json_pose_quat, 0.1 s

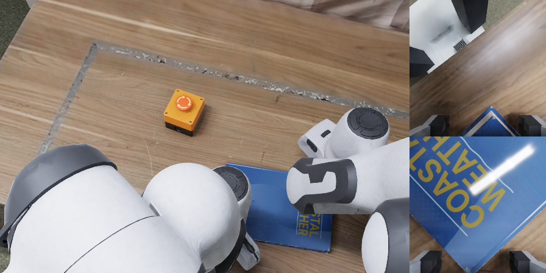R 516 -168 26, 2 0 -100, 63 78 1, 61. L 346 39 22, -1 0 -100, 63 78 0, 63. Camera 71 8 1038, 43 11 -90, 24 -97 0
{"right": {"position": [0.516, -0.168, 0.026], "rotation": [0.009, 0.335, 0.942, 0.003], "gripper": 0.061}, "left": {"position": [0.346, 0.039, 0.022], "rotation": [0.003, -0.335, -0.942, 0.000], "gripper": 0.063}}

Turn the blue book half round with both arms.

{"right": {"position": [0.517, -0.176, 0.045], "rotation": [-0.002, 0.376, 0.927, -0.001], "gripper": 0.063}, "left": {"position": [0.350, 0.055, 0.047], "rotation": [-0.001, -0.378, -0.926, -0.001], "gripper": 0.064}}
